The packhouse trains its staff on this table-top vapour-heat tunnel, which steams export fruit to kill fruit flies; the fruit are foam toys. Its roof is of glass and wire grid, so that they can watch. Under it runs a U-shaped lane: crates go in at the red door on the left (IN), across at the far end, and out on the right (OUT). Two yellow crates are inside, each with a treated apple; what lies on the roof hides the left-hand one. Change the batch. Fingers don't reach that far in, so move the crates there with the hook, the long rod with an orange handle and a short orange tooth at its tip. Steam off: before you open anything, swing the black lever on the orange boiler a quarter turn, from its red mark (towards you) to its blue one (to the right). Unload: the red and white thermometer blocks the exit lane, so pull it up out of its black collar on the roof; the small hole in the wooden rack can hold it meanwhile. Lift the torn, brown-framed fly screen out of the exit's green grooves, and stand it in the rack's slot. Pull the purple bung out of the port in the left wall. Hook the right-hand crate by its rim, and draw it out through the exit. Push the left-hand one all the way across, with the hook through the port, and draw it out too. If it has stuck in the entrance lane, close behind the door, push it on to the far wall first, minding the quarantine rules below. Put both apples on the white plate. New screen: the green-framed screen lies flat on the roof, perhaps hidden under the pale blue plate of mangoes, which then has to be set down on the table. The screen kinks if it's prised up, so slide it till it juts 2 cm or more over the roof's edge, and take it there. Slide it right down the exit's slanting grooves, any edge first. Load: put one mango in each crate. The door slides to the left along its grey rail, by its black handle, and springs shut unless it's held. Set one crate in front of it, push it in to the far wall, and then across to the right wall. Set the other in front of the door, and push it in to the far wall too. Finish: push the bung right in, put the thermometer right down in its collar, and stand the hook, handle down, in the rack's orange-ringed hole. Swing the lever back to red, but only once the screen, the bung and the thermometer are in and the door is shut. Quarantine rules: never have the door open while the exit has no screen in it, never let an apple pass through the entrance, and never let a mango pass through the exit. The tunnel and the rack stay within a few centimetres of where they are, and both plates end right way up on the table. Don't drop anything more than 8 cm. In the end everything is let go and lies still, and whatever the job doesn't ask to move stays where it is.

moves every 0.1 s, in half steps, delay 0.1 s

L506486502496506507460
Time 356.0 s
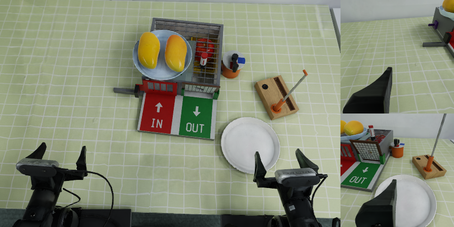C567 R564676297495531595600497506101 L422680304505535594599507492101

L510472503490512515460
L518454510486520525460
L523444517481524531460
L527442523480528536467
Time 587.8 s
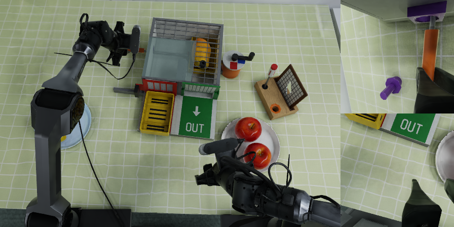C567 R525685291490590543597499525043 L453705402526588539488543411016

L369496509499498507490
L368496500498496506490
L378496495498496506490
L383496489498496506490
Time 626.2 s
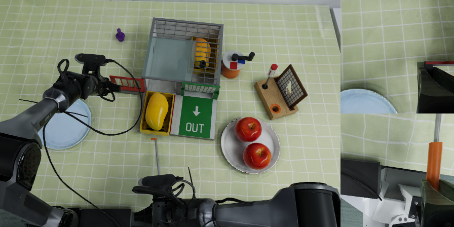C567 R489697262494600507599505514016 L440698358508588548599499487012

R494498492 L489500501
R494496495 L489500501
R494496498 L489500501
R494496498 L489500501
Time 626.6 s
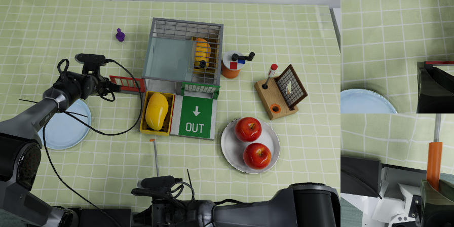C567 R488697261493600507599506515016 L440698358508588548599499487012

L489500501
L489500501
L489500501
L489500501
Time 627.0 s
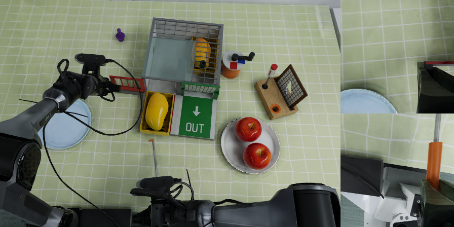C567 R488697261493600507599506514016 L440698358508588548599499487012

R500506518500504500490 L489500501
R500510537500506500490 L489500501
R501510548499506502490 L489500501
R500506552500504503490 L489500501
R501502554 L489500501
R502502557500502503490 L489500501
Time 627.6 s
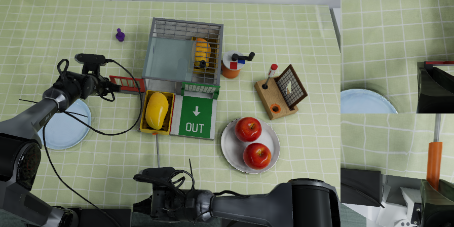C567 R488698268493600506599506510016 L440698358508588548599499487012

R502500568 L489500501
R502500578 L489500501
R504498585502500504490 L490500502
R507498587 L490500502
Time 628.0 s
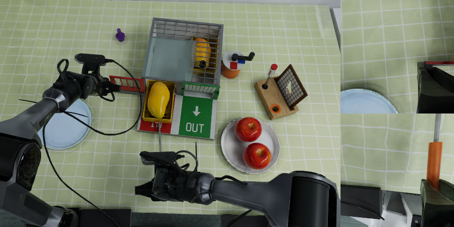C567 R489698280492600506599507508016 L440698358508588548599499487012

R505498589 L490500499
R505498589502500501490 L492500501
R507498590 L492500501
R511498589 L492500501
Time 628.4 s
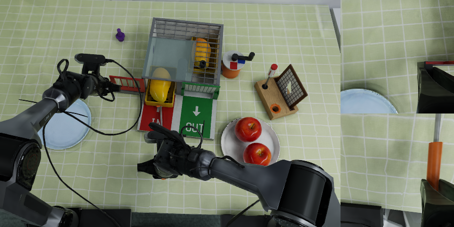C567 R489698294490599507599509506016 L440698358508588548599499487012

R512498587503500500490 L492500501
R512498587 L492500501
R512498587 L492500501
R511498583500500500490 L492500501
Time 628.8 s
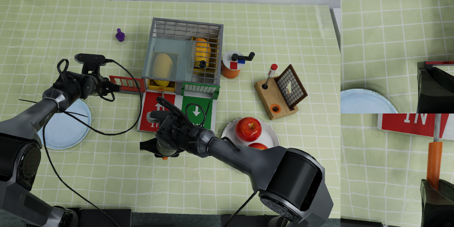C567 R490698308491599507599509505016 L440698358508588548599499487012

R510498559 L492500501
R510496550 L492500501
R509496545 L492500501
R509496545 L492500501
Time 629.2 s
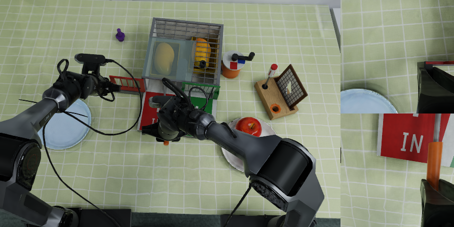C567 R491698317491599507599509504016 L440698358508588548599499487012

R509498539 L492500501
R508498528 L492500501
R506498524 L492500501
R507498522502500501490 L492500501
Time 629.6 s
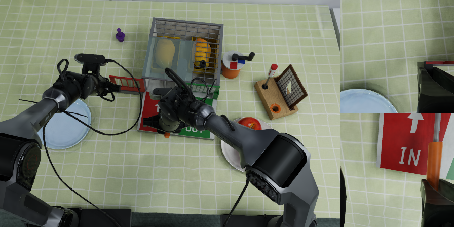C567 R491698322491599506599509505016 L440698358508588548599499487012

R507496522 L492500501
R506496524 L492500501
R505496525 L492500501
R506496524 L492500501
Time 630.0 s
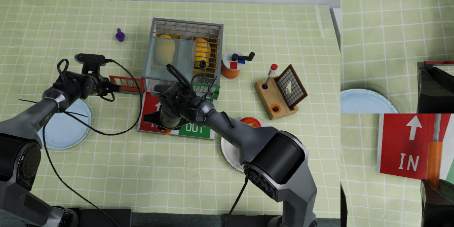C567 R491698324490599507599510504016 L440698358508588548599499487012

R507496516 L492500501
R507496511 L492500501
R507498511 L492500501
R507498511 L492500501
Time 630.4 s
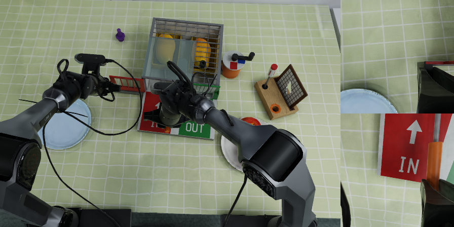C567 R491698326490599506599510504016 L440698358508588548599499487012

R507498511 L492500501
R507496511 L492500501
R505496510 L492500501
R505498510 L492500501
R503498508 L492500501
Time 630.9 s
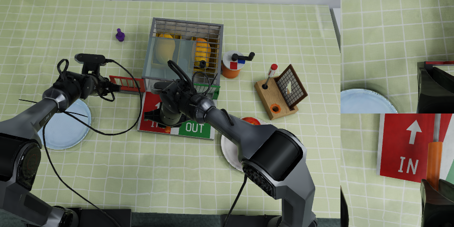C567 R492698326490599506599510506016 L440698358508588548599499487012

R502498507 L492500501
R502498507 L492500501
R502498507 L492500501
R502498507 L492500501
R502498507 L492500501
R500498506 L492500501
R500496476 L492500501
R496494446501500498490 L492500501
R494494418 L492500501
R488494397498494496490 L492500501
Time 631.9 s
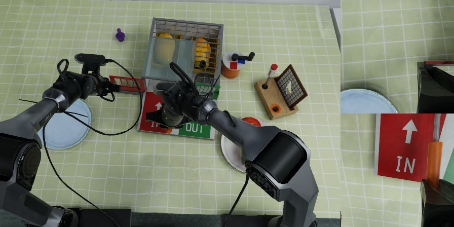C567 R493698323490599508600509503016 L440698358508588548599499487012

R486494388498492496490 L492500501
R489496417498492496490 L492500501
R494496418498492496490 L492500501
R496496410498492496490 L492500501
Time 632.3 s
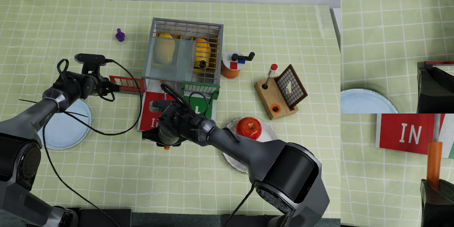C567 R491697310492599508600508505016 L440698358508588548599499487012

R499496397498492496490 L492500501
R498496416497492497490 L492500501
R512496421500486497490 L492500501
R528496416502480494490 L492500501
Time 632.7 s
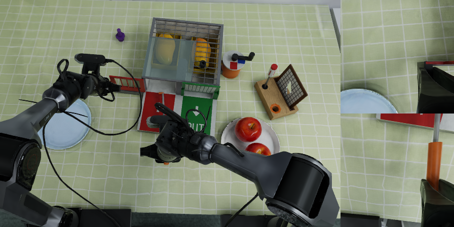C567 R491696299492599508599507507016 L440698358508588548599499487012

R538494406505476494490 L492500501
R530496423502480494490 L492500501
R537500429504478495490 L492500501
R547502427504476495490 L492500501
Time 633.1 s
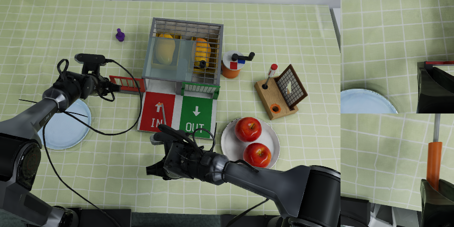C567 R496694288493599510598505517016 L440698358508588548599499487012

R559504419505472494490 L492500501
R546504434504478495490 L492500501
R551508438504476495490 L507500498
R559512437504472495490 L525502495
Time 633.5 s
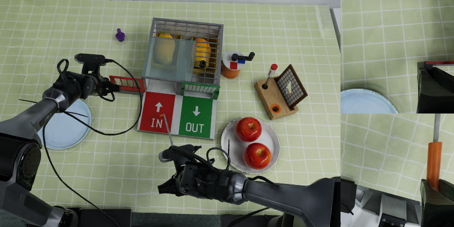C567 R504694279492599513596504528016 L440698358507588548599499487012

R571516432505470494490 L539502491
R555514445504476495490 L532502493
R557522452504476495490 L542502494
R563528451505472497490 L555502492
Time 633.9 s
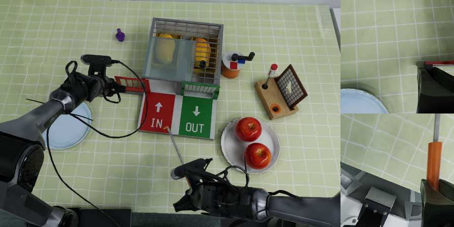C567 R513696272492599515592502540016 L446698358507587549599499487012

R571534451507470495490 L562502490
R553542463504478495490 L564502489
R531544479501486496490 L559502490
R516540487500490497490 L550502490
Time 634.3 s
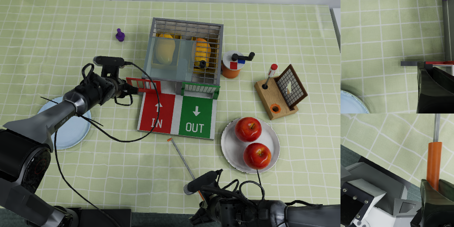C567 R521702267490598517587501550016 L456698356507587549599499487012

R512538489500492494490 L541502493
R513532490501494493490 L531502495
R515530492501496493490 L525502495
R516528490500496494490 L520502496
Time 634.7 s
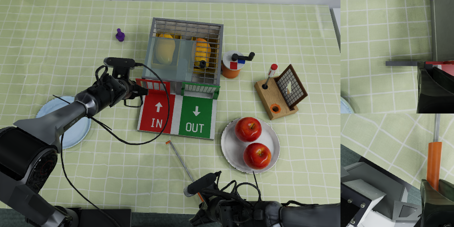C567 R521706267489598517586501551016 L462698356507587549599499487012

R516528490498494493490 L520502496
R516528490498496493490 L517502496
R515528492499496492490 L517502496
R518528492499496492490 L517502496
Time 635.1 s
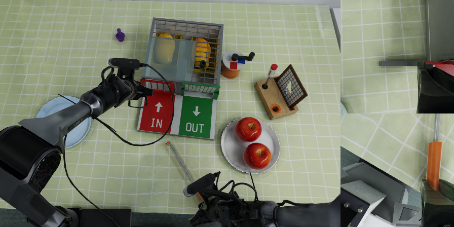C567 R520708267488598516586502551016 L465698355507587549599499487012

R518522492499496492490 L511502496
R519516490499496492490 L505502497
R519512490499496492490
R519510490499496492490
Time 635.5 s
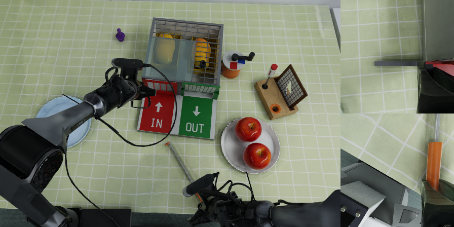C567 R520710267488598517586501551016 L466698355507587549599499487012

R519510490501496493490
R519510490501496493490
R516508493500496494490
R516508493498496493490
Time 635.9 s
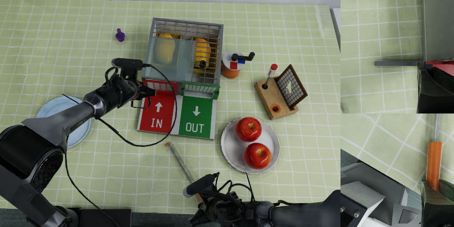C567 R520710267489598517586501551016 L466698355507587549599499487012

R516508493498498493490
R507504495500500497526
R500498500499502502526
R498498499499502502519
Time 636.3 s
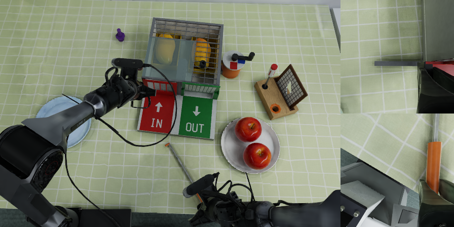C567 R520710267489598517586501552038 L466698355507587549599499487012

hold
R501470496
R501442496500498500500
R495426515502502501506
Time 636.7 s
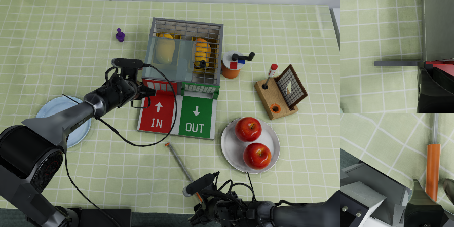C567 R520707267487598518586502551041 L466698355507587549599499487012

R493426533500506503506
R490434542499510504500
R492452556500512506500
R491468566503514508500
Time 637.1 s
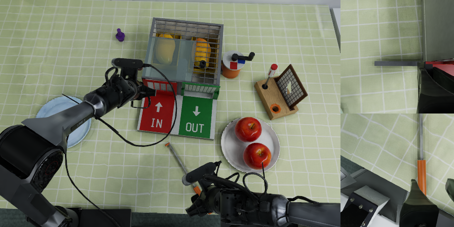C567 R518697273486597519589504546046 L466698355507587549599499487012

R492476574505514510500
R490482555503508508500
R492484556505508507500 L500502497499500502519
R497484566506510508500 L498502499499500502519
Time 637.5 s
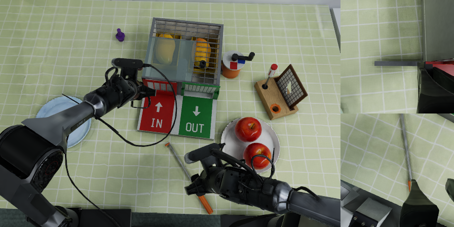C567 R517693286483596523592507538046 L466698355507587549599499487017

R500482577508512509500 L498502499499500502513
R499486557506508508500 L501496498
R502486557508508507500 L499478492
R509484563508510507500 L497462482
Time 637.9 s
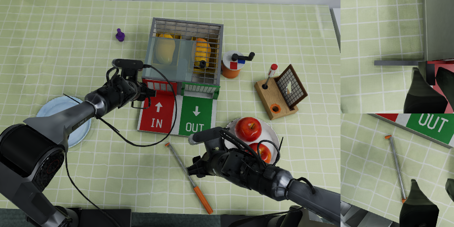C567 R518691297482594529595509531046 L466699355506587548599500487030

R514480575510512506500 L497448473
R509484557508508507500 L500454476
R513482556509506505500 L485460487502498494506
R520480562510508503500 L469462497502496491506
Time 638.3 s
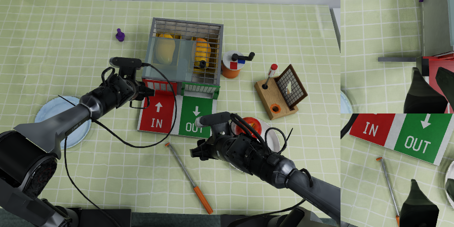C567 R522689309482592535597510524046 L466692353506587549599500487033

R527478570512510505500 L455460501502494489500
R518484553509508505500 L462470502502494491500
R522482551510508503500 L475482529509500492500
R530480557511508502500 L483490557515504492500
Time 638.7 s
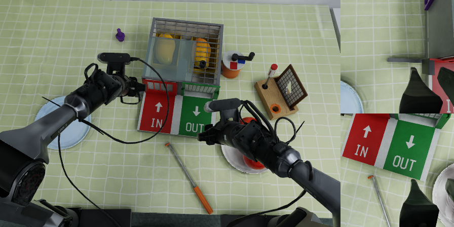C567 R527686318483589542598510518046 L460688354509586551599496490035

R539476568514510502500 L488492579522508493500
R527480552510506501500 L492494564516506493500
R528480548510506501500 L502492568519506493500
R536478550510508501500 L510490577524508494500
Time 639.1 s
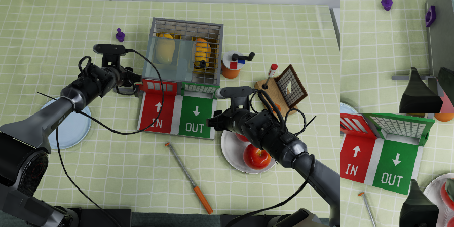C567 R534683328486587548599509513046 L458688365513581558599494486035

R547476559513510500500 L513488590528510492500
R535480546511508502500 L510488569522508495500
R537480543511508499500 L504486569524506494500
R546476545511508499500 L503484576528502489500
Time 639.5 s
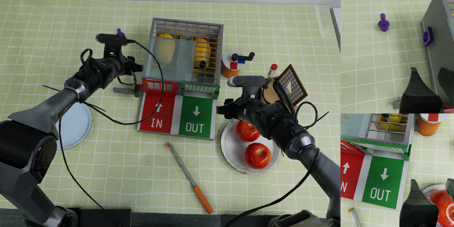C567 R542681336490584554600508506046 L460687377518573566598494481035

R555472553514510499500 L500482589532502488500
R541478541511506499500 L500484568525500490500
R541478538513506498500 L481490562522496490500
R551476539511508496500 L467494564522492490500
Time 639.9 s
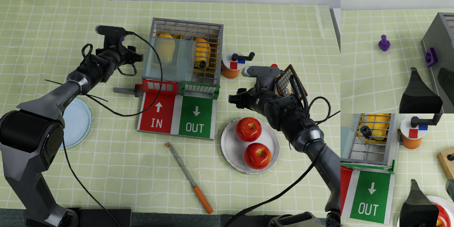C567 R551678342495581559600506501046 L459687389521563575597491479035

R563472543514510496500 L453498573526488488500
R545476533511508496500 L463496555521492491500
R542478528511506496500 L467506548518494497500
R539478525508506497500 L469514542516498503500
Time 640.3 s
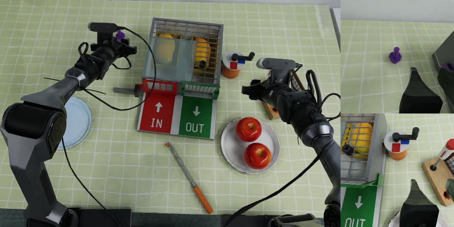C567 R561675348501577563600504494046 L453690398520554582598489484035

R542478525510506495500 L470518541518498507500
R536480523508504497500 L470516535516498506500
R528482519508502497500 L474508530513498506500
R514486515507500498500 L482498521509498502500
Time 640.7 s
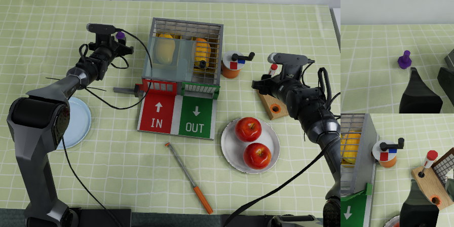C567 R568673351506575566600501490046 L449695403518550585598494483035

R510488513 L486496517509498502500
R508488512506502500500 L488498516509500502500
R511488512 L488502516509500505500
R511488512 L487502515509500505500
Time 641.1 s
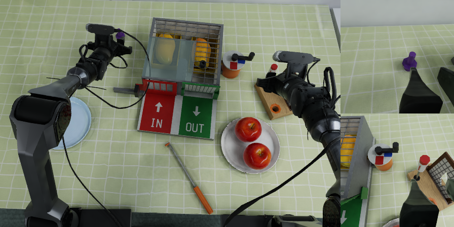C567 R571672352507574567599500489046 L448697405517549586598496483035

R512488510504502498500 L487502515509500505500
R509488511 L487500515507500504500
R505490510 L488496514507498501500
R502490507 L491492511507498501500
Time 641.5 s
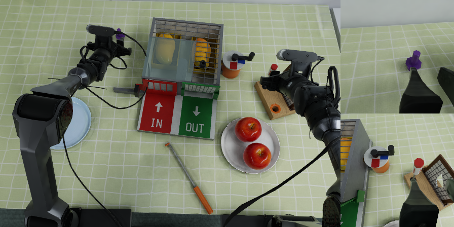C567 R573671353509573567599500487046 L446699406516548586598499482035

R498492506 L493488508507498501500
R495492506 L493488508
R495492506 L493488505
R495494506 L496490505
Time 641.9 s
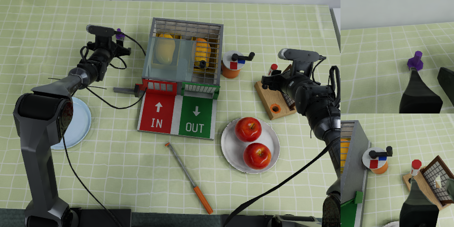C567 R574671353509573568599499487046 L446699407516547587598501482035

R495496503 L495490503
R496498502 L496494502
R496498502 L496496502
hold
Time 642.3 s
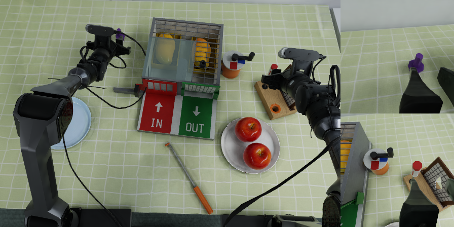C567 R573670353509573568599500488046 L446698407515545588598500482035

hold
hold
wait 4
R503512518 L504506514
R503524534 L505514528
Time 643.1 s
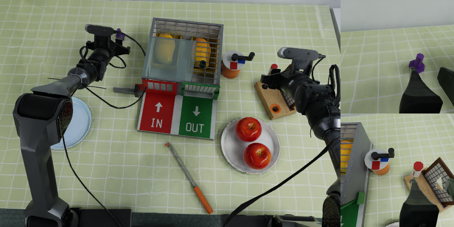C567 R573671354508573568599500488046 L446698408515545588598500483035

R502522531 L505516525497502500500
R502520528 L505526522
R503520527 L504530520493500502500
R503520527 L504530520494500500500
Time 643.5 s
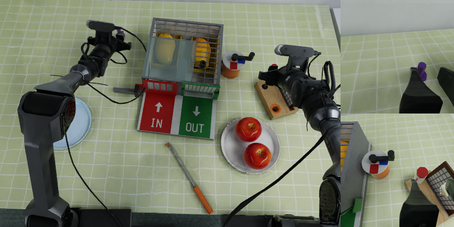C567 R573675359508573568599500488046 L446698413516543589598500482035

R502518523503500500500 L504528517494500500500
R503510515 L503522508494500500500
R502508513 L503520505494500500500
R504508511 L502520507494500500500
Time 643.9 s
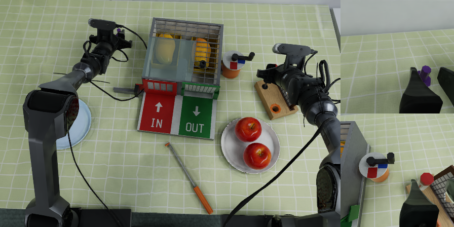C567 R574678362508572568599500488046 L447700416516543589598500482035

R502510513 L503522508494500500500
R502510513 L503522508493500502500
R502510513 L503522508493500502500
R503506508 L503520505493502502500
